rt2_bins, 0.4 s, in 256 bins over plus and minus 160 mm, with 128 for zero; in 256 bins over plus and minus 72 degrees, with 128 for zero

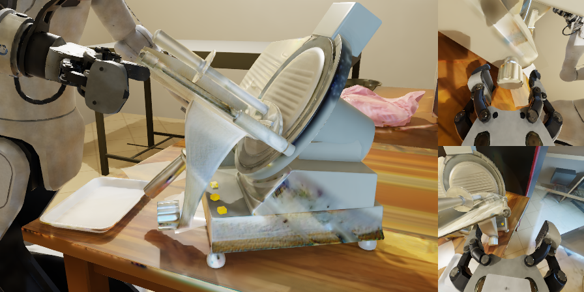R 457 -347 293, 92 27 -29, 27 -96 -1, 120. L 384 123 75, 32 -94 -14, -60 -31 74, 74. Camera 707 -825 387, -28 90 -32, 96 29 -1

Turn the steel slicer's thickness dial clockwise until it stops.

0 128 128 128 128 128 128 0 128 129 127 114 154 126 138
